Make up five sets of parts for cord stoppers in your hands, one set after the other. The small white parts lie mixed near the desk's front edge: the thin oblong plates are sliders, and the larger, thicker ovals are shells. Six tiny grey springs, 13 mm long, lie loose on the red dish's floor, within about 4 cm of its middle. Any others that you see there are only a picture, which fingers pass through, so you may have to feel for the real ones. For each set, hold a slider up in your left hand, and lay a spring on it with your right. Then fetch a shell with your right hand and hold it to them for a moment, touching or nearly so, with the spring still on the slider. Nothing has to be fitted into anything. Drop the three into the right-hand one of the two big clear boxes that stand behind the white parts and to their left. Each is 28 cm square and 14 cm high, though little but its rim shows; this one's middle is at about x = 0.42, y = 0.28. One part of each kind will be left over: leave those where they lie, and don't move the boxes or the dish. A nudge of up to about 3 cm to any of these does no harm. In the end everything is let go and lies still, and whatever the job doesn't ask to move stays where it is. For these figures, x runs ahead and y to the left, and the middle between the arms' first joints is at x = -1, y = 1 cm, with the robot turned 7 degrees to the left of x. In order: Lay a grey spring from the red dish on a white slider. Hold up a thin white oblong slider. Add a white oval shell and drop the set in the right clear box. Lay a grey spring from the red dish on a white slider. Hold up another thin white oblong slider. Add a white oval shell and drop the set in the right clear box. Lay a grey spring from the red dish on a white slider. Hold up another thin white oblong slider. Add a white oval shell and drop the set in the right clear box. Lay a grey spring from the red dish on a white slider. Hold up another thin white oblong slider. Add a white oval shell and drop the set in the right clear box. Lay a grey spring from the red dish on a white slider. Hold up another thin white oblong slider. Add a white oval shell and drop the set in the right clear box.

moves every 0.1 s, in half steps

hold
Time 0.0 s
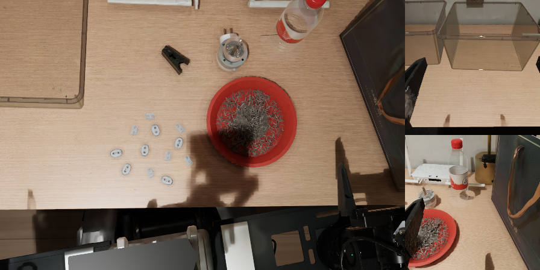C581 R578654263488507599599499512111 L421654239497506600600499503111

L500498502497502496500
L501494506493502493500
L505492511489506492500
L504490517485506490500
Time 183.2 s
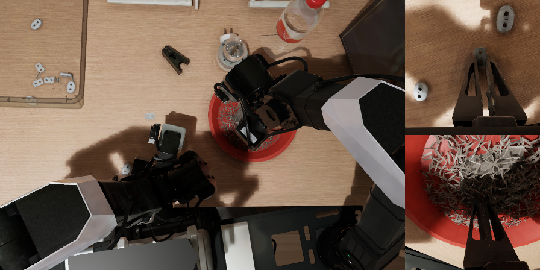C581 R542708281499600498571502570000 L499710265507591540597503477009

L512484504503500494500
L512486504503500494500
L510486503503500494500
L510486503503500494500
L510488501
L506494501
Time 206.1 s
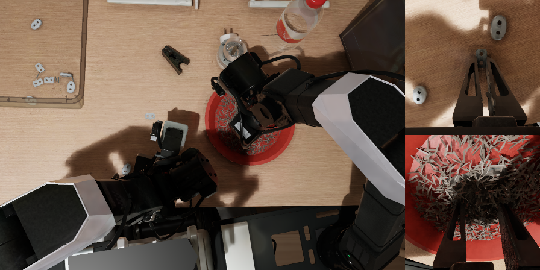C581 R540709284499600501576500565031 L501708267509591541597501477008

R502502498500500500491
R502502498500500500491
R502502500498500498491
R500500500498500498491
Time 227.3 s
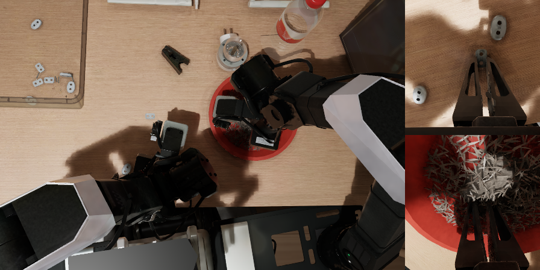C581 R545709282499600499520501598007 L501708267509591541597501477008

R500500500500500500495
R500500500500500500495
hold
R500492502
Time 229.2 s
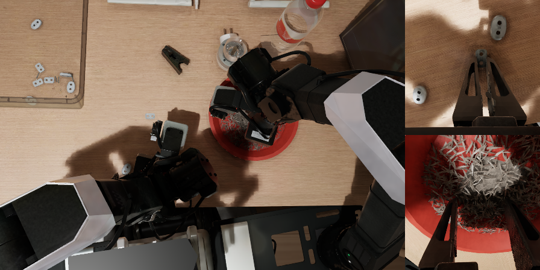C581 R543707284498600498529502596046 L501708267509591541597501477008

R492504511498514500500
R492504511498516500500
R492504511498514500500
R492504513498514500500
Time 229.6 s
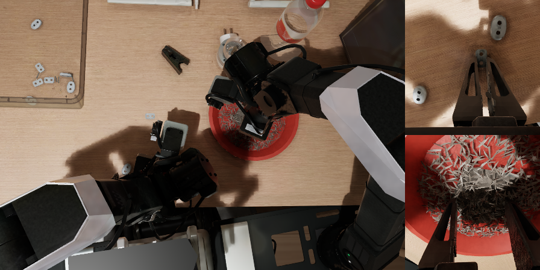C581 R541707286498600498539502592046 L501708267509591541597501477008

R492504513498514498500
R500500500500500500500
R500500500500500500500
hold
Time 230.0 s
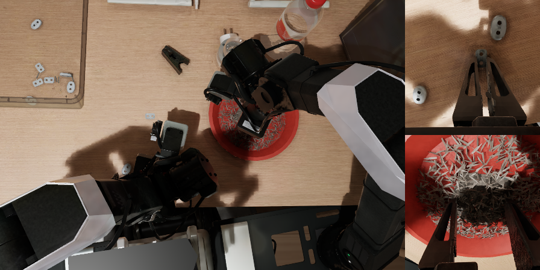C581 R541707287499600498544503590046 L501708267509591541597501477008

hold
hold
R497502506498506500500
R495504509498512500500
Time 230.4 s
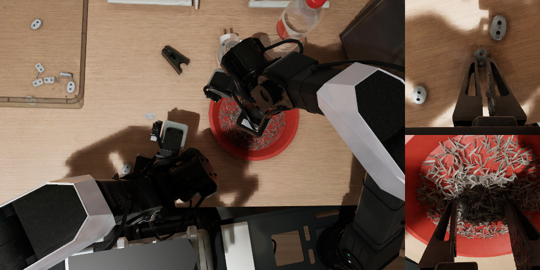C581 R540707288499600498547503588046 L501708267509591541597501477008

R495504509498510500500
R497508504
R500512502
R500516500
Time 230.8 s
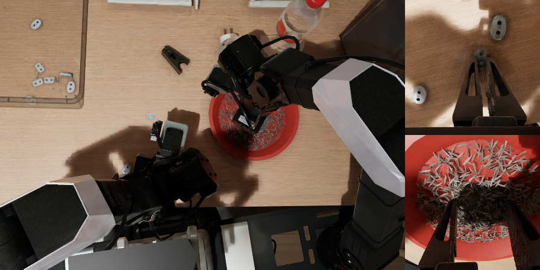C581 R539708289499600497549503587046 L501708267509591541597501477008

R502516500
R502516498
R503518496
R500500500
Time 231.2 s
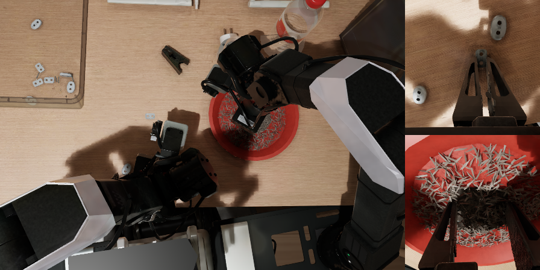C581 R539709289499600498549503587046 L501708267509591541597501477008

hold
hold
hold
R500504500500500500495
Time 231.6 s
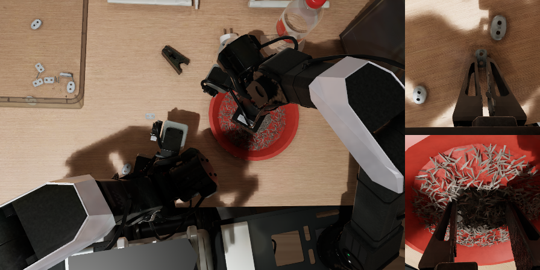C581 R539709289499600497549503587045 L501708267509591541597501477008

R500504500502500500495
R500504498500500500491
R500502498500500500491
R500502498500500500491
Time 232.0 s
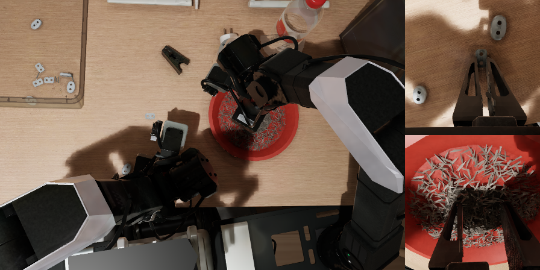C581 R540709290499600499549501587034 L501708267509591541597501477008

R500502498500500500491
R501502496498500500491
R501502496498500500491
R501502496498500500491
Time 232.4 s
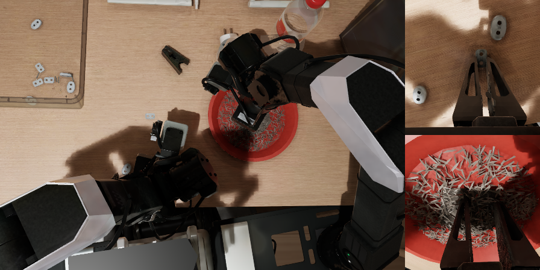C581 R540709291499600499550501587024 L501708267509591541597501477008

R501502496498500500491
R501502496498500500491
R501502496500500500492
R501502496500500500493
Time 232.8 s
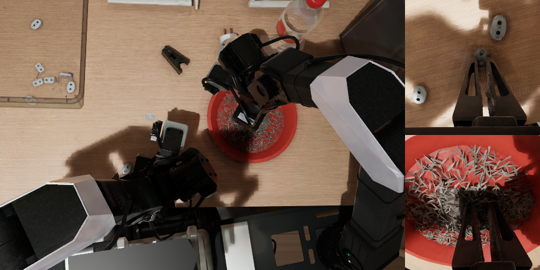C581 R540710291499600499550501587012 L501708267509591541597501477008

R501502496498500500495
R501502496498500500495
R503502496498500500495
R502494498
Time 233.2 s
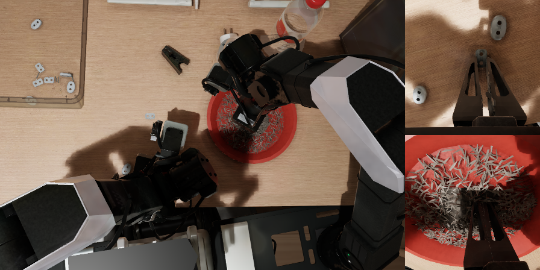C581 R539710290498600498550503586000 L501708267509591541597501477008

R502486500
R502486500
R497488508
R494490511
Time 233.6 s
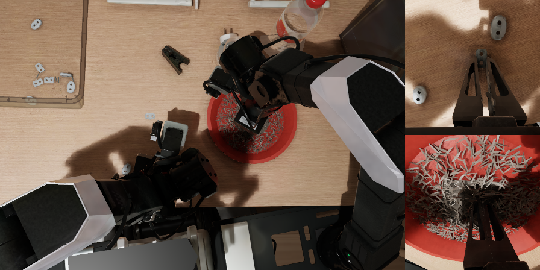C581 R541709288500600495550504586000 L501708267509591541597501477008

R494490511
R495490509
R497492506
R499496504
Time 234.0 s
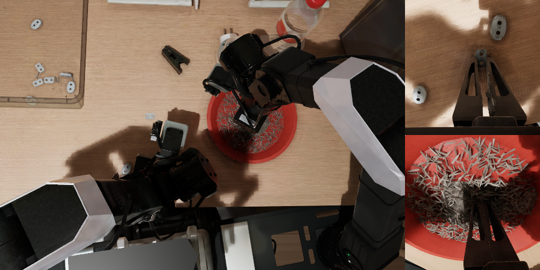C581 R540708289499600497550503586000 L501708267509591541597501477008

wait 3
L498496500
L498490498
L496480497500508498500
L494472497502514498500
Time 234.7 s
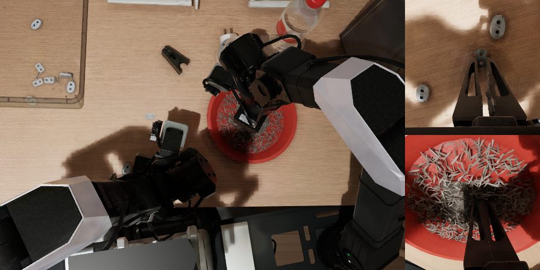C581 R540708289499600497550503586000 L501707267509591541597501475008

L492460503504522497500
L491452505507530495500
L490448515507530493500
L487448522507528493500
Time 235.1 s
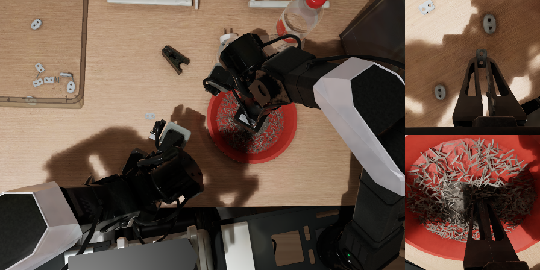C581 R540708289499600497550503586000 L500699267521589540588501452008

L490452533507528493500
L489456537507528493500
L493472535507522495500
L494484527504514497500
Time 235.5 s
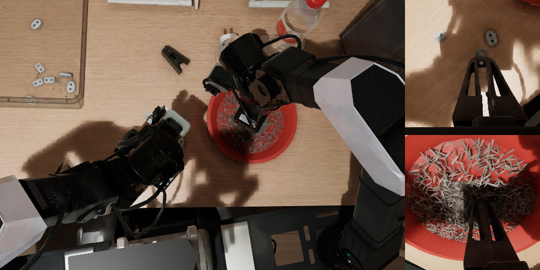C581 R540708289499600497550503586000 L499692272532587539577500436008

L497492522503512496500
L499496520503512496500
L498498516502506498500
L500502512502508498500
